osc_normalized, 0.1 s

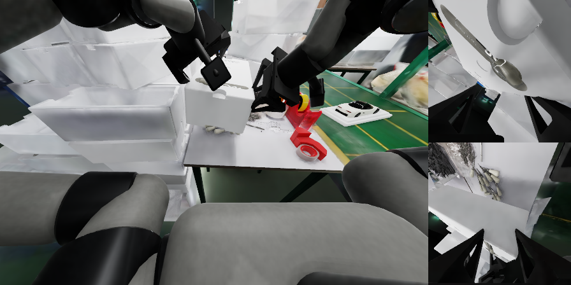R 357 -41 245, 51 40 -76, -86 18 -48, 58. L 426 89 297, 68 -19 -71, -29 82 -50, 90. Base. Camera 65 61 386, 70 1 -71, 0 -100 -1

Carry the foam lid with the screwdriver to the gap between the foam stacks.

[0.000, 0.031, 0.047, 0.032, -0.025, 0.025, -0.29, 0.012, 0.007, -0.035, -0.001, 0.029, 0.005, -0.98, 0.000, 0.000, 0.000]
